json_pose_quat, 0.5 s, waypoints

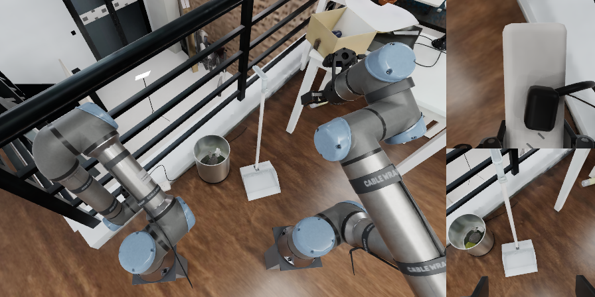R 371 -332 973, 48 3 -87, 2 -100 -2, 87. L 371 380 347, 17 -6 -98, 95 27 15, 55. Camera -123 11 1529, 53 -3 -85, -8 -100 -1
{"right": {"position": [0.371, -0.332, 0.973], "rotation": [0.012, -0.968, -0.005, -0.250], "gripper": 0.087}, "left": {"position": [0.371, 0.380, 0.347], "rotation": [0.086, 0.604, 0.792, 0.028], "gripper": 0.055}}

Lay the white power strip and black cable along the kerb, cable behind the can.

{"left": {"position": [0.343, 0.385, 0.329], "rotation": [0.073, 0.611, 0.788, 0.016], "gripper": 0.014}}
